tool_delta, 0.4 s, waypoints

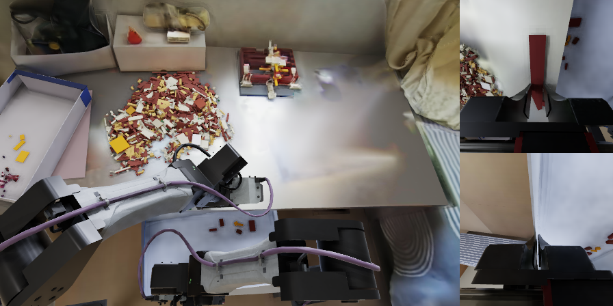R 63 796 27, 2 99 -13, -7 14 99, 3. L 37 706 259, 34 90 27, 7 27 -96, 27. Camera 726, 11 88 47, 99 -12 0

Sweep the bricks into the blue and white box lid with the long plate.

R500500500500500500497 L490550481493498498473
